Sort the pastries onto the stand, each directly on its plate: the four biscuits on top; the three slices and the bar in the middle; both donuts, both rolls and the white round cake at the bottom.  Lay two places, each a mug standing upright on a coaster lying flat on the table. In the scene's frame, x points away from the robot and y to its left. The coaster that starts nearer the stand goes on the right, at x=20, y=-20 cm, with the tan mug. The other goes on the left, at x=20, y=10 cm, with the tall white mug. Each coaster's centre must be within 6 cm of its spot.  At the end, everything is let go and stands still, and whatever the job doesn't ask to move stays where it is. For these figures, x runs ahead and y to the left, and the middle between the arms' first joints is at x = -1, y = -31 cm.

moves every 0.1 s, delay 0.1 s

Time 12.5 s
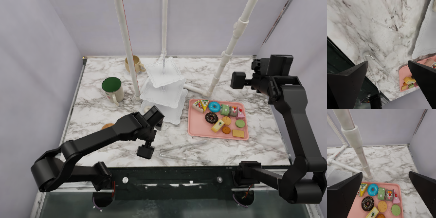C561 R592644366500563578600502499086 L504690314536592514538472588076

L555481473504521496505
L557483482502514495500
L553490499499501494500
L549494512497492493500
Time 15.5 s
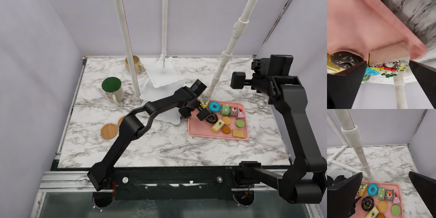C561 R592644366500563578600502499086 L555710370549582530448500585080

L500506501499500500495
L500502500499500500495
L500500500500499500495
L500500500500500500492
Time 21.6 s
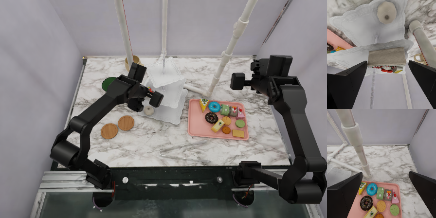C561 R591646365499564577599493507086 L487672367532580550416501553078

R489527492496469464500 L483475474501501502500
R487531492496464459500 L478476473506510509500
R487531491496462459500 L476479474509519516500
R488532491497461460500 L475486480514529524500
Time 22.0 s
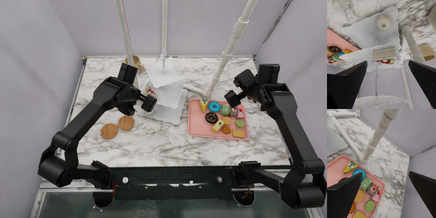C561 R587657362497569573569449551086 L479662356531580551424489564078

R488532491498460460500 L475492484517535530500
R487532491498459460500 L475495487518539533495
R487531491499459461500 L475495487517539534495
R488531491499458462500 L475495487515538534494
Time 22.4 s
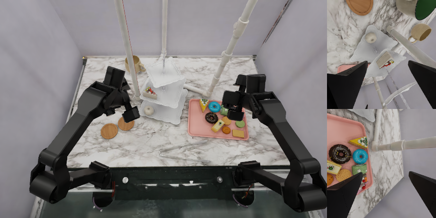C561 R582670359494573568496432573086 L470659351526580554478450584070

R487532491499458462500 L475495487515538535500
R487532492500457463500 L475495486514538536500
R488533492500456464500 L475494486513538536500
R488531492500456465500 L474495487512538537495
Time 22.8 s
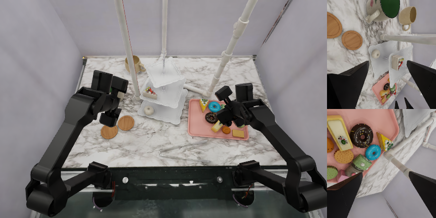C561 R577682355492577563426453548086 L461656345520580557548441565071

R487532490500455465500 L474495487511537537495
R488527492501460470500 L475494486509536537495
R490524493501465475500 L475494486508535537500
R493518496501476483500 L479495489506530531500
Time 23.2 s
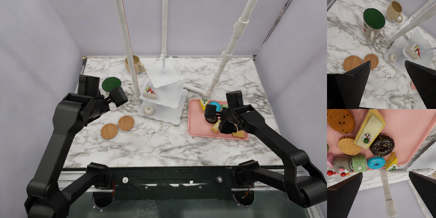C561 R571693352489581558401490496086 L451654339511580559594472519063

R495511497501483489500 L482496491504524526500
R498505499500492495500 L488497494502516517500
R500502499500498498500 L492498496502511512500
L496499498501505506500
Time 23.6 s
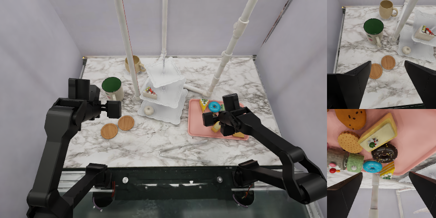C561 R570696351489582557402500480086 L445653336507579560600498492062

hold
hold
hold
hold
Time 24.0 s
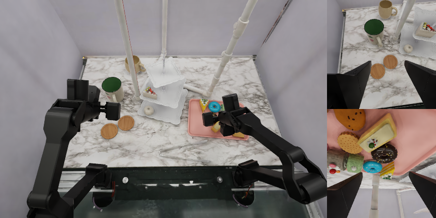C561 R570696351489582557402500481086 L445653336506579561600500490062

R499507504
R498515508
R497524510
R497528510
R499526507
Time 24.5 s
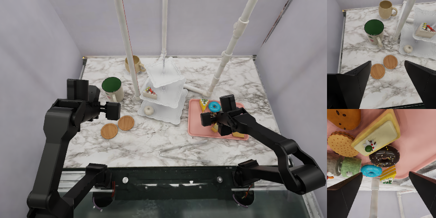C561 R569704354489581557402500481086 L445653336506579561600500490062

R500523503
R500516501
R500511500
R500505500500499499495
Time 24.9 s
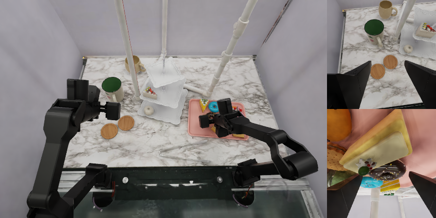C561 R569711355489581557402500481086 L445653336506579561600500491062

R500502500500499499495
R499501500500499500492
R500500501500500500492
R499501499500500500492
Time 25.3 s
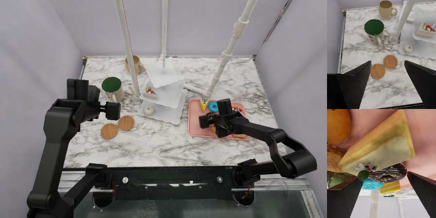C561 R569712355489581557402501481067 L445653336506579561600500491062

R500500500500500500492
R500500500500500500492
R499499501500500500492
R500500500500500500492
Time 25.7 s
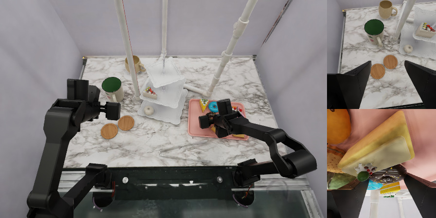C561 R569712355489582557402501480060 L445653336506579561600500491062

R500500500500500500495
R500501499500500500492
R500500500500500500495
R500500500500500500495
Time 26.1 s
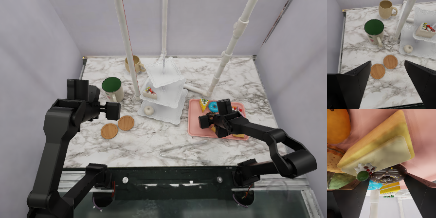C561 R569712355489581557402501480058 L445653336506579561600500491062

R500500500500500500506
hold
R500490500
R500479500
R495469498501499500500
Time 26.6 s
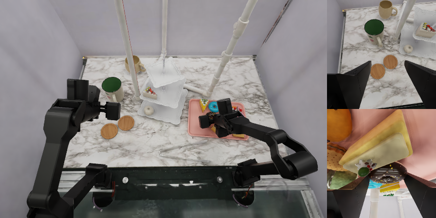C561 R569708355489582557402501480058 L445653336506579561600500491062

R491465497501498500500
R479475493502494499500
R469487490503492499500
R453499485505489499500
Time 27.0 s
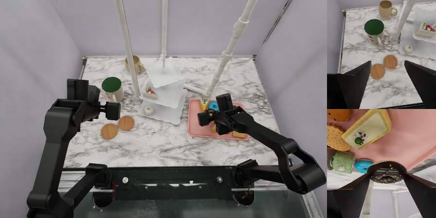C561 R561699352486580558404503473058 L445653336506579561600500491062

R443505482507487499500
R436509480507486500500
R435509480507487501500
R438501488507491504500
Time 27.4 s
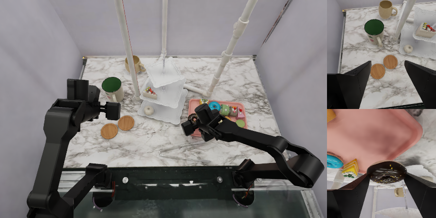C561 R537701344475575562411507456058 L445653336506579561600500491062

R440493496507494506500
R446485506505498507500
R452482512504501507500
R463490519503503506500
